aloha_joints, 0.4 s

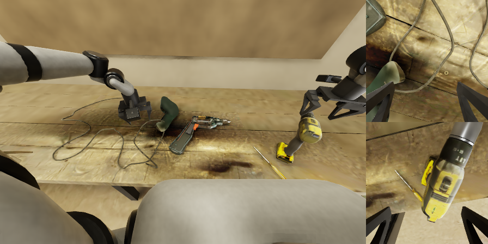R joints -101 70 -96 -75 126 72 19, 378 -425 252, 8 -1 -100, -24 -97 0, 89. L joints -83 56 -83 -80 -15 -56 -61, 438 250 160, -10 -6 -99, -32 95 -3, 80. Torso joints 702. Base. Camera 62 61 536, 69 -1 -72, 0 -100 1
[-1.447, 0.986, -1.457, -1.405, -0.263, -0.975, -1.059, 0.89, -1.756, 1.221, -1.674, -1.307, 2.199, 1.248, 0.328, 0.99, 0.702, 0.000, 0.000, 0.000]

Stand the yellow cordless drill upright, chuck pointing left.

[-1.447, 0.986, -1.457, -1.405, -0.263, -0.975, -1.059, 0.90, -1.845, 1.175, -1.809, -1.241, 2.290, 1.212, 0.328, 1.00, 0.702, 0.000, 0.000, 0.000]
